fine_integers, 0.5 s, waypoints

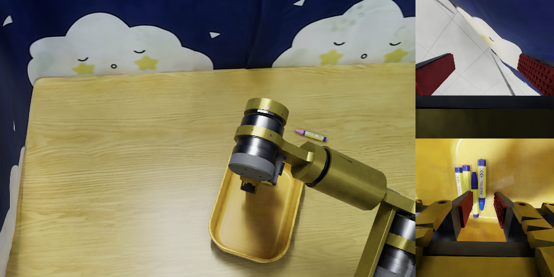R 424 -91 29, 14 -5 -99, -92 37 -15, 31. L 362 437 288, -5 -1 -100, -68 -73 5, 83. Camera 43 26 934, 47 -2 -88, -5 -100 0
42443,-9132,2902,-17096,25239,-1821,3139,36234,43678,28816,28880,-11465,-703,8300

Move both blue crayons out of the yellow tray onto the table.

42392,-9123,2446,-17099,25330,-1863,3328,36234,43678,28816,28873,-11482,-703,8300
